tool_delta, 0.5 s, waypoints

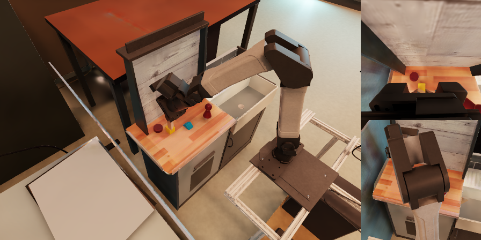R -40 640 552, -45 75 48, 72 -1 69, 20. Camera 735, 0 76 65, 100 0 0

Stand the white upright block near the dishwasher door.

R419438453521500474480
